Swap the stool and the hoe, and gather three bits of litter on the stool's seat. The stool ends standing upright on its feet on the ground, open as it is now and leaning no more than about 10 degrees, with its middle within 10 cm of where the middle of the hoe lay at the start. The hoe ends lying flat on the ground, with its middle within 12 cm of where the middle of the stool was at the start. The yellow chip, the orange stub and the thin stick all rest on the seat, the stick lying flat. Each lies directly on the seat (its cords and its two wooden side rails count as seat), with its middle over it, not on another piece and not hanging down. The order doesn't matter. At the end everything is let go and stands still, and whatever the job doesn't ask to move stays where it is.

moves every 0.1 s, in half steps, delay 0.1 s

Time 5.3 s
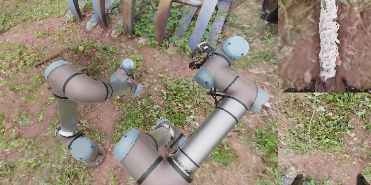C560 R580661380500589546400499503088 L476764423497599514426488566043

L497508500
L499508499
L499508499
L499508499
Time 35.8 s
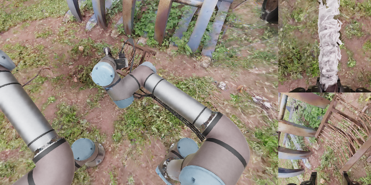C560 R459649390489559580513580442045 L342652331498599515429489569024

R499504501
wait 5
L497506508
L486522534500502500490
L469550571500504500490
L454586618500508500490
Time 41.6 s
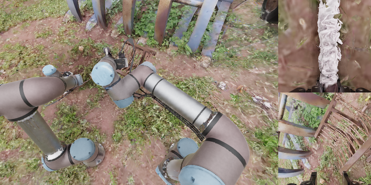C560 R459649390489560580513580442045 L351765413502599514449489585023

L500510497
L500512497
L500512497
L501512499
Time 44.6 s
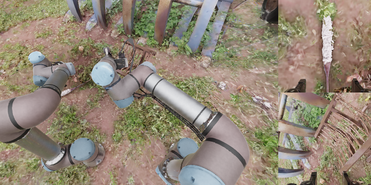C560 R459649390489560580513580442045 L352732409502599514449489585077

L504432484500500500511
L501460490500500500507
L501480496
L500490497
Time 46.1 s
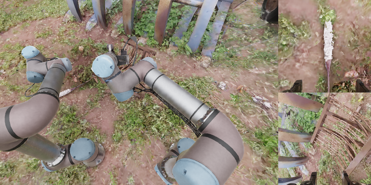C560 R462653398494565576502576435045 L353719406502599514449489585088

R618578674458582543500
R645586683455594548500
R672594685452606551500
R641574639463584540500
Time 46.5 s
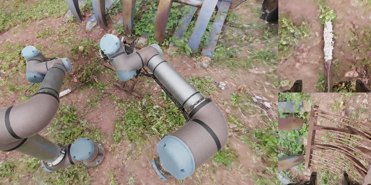C560 R473660415503575566473564428045 L353719406502599514449489585088

R659576635463590543500
R677580628463598543500
R704586629461612545500
R667568598469590537500
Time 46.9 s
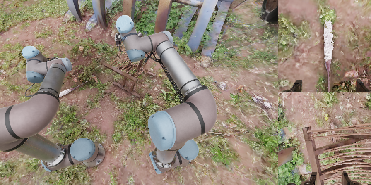C560 R495671436512587547432541440045 L353719406502599514449489585088

R683570591468598538500
R693570581468602538500
R710572576465612538500
R719572566465616538500
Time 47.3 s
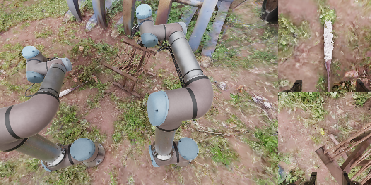C560 R517680448513595529407521470045 L353719406502599514449489585088

R714566552466614537500
R698560539469606531500
R671550526473592527500
R640540518477576523500
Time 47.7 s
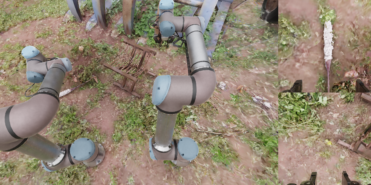C560 R542689455507599510401505514045 L353719406502599514449489585088

R602528511485554516500
R565518505490536510500
R538510504494520506500
R521506501497510503500
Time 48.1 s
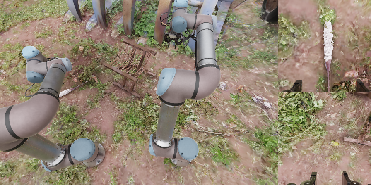C560 R556692456501600502408500539045 L353719406502599514449489585088

R510502501
R506502500
hold
hold
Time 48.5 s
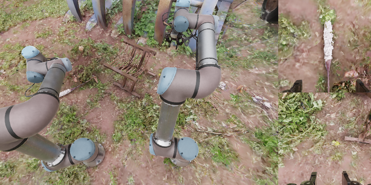C560 R558693456500600501409500542045 L353719406502599514449489585088

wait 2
R499512501499504501500
R494544506497514503500
R487590513494526503500
R480646514492542506500
R470696513489558506500
R460736503486570506500
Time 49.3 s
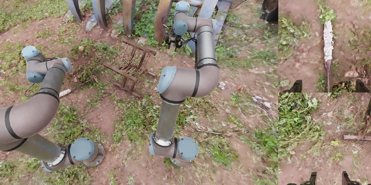C560 R557702457499600499414499551045 L353719406502599514449489585088

R455762489483578506500
R462708485487562504500
R460710472484562504500
R457704461486562503500
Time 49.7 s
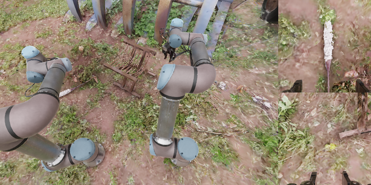C560 R552730457495600494432501573045 L353719406502599514449489585088

R457702452484562501500
R459684448484556501500
R466644455487544501500
R476596468492530500500
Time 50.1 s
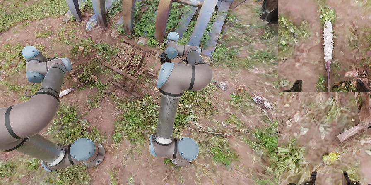C560 R548753452492599489452506588045 L353719406502599514449489585088

R484556479494518500500
R491530489497508500500
R494514494
R497508497
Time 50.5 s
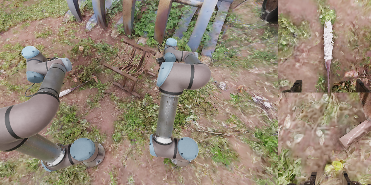C560 R546762449491599487461508592045 L353719406502599514449489585088

R497504497
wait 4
R497502500
R494504500
R494504500
R496506499
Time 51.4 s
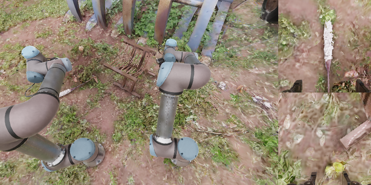C560 R545763449491599487461508592045 L353719406502599514449489585088

R496508499
R496508499
R496508499
R496508499
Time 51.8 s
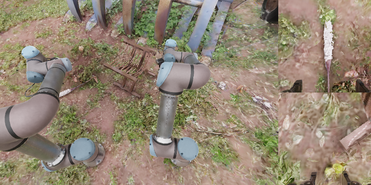C560 R545764449491599487461508592045 L353719406502599514449489585088

R496508499
R496508499
R496508499
R496506499
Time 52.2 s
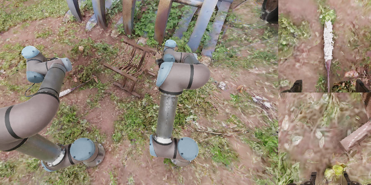C560 R544765449491599487461508592045 L353719406502599514449489585088

R496506499
R497506500
R499506499
R500508500
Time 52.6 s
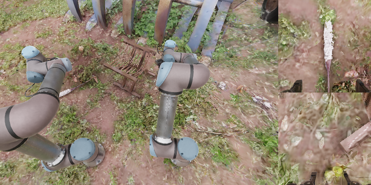C560 R544765448491599487461508592045 L353719406502599514449489585088

R500508500
R500508500
R500508500
R500508500
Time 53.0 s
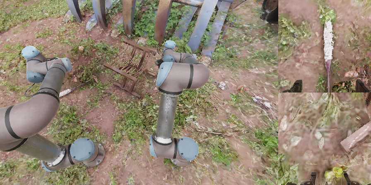C560 R544766448491599487461508592045 L353719406502599514449489585088

R500508500
R500508500
R500506500
R500506500
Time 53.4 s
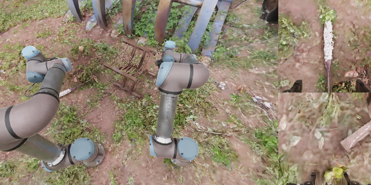C560 R544767448491599487461508592045 L353719406502599514449489585088

R500506500
R500508500
R500508500
R500508500
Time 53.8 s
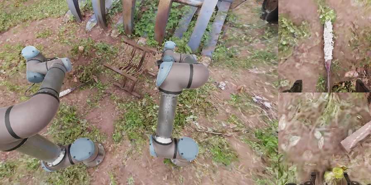C560 R544767448491599487461508592045 L353719406502599514449489585088

R500508500
R500508500
R500508500
R500508500
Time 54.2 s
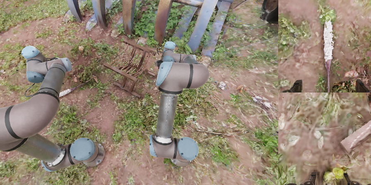C560 R544768449491599487461508592045 L353719406502599514449489585088

R500500500
hold
R500498500
R500496500
hold
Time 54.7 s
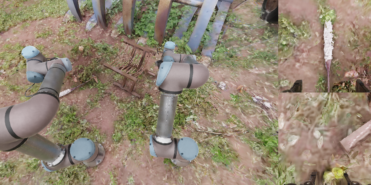C560 R544768449491599487461508592045 L353719406502599514449489585088

R501494501
R501492501
R501492501500500500460
R501494501501500499460
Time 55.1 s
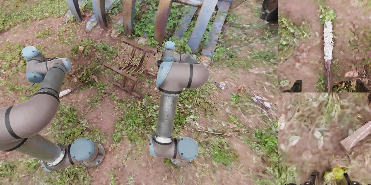C560 R544768448491599487461509592045 L353719406502599514449489585088

R500494503503500500460
R501494504
R501496501500500500465
R501498499500500500479
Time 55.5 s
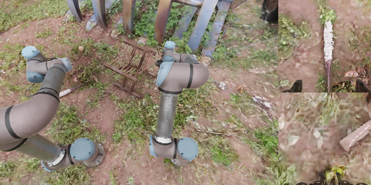C560 R544768449491599488461508592020 L353719406502599514449489585088

R501498499500500500481
R501498499500500500481
R501498499500500500481
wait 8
R506476500500496500490
R511454503500490500490
R523412506501480501490
R534374514504474501490
